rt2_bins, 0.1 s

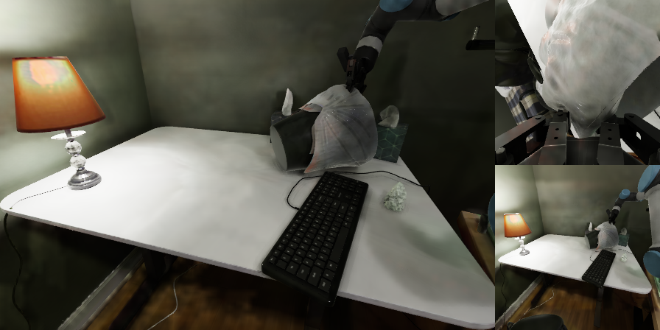R 453 -406 263, 11 69 -71, -31 -66 -69, 20. Camera 367 424 389, 44 -78 -44, -88 -48 0

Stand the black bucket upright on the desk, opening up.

0 131 131 130 128 128 128 255
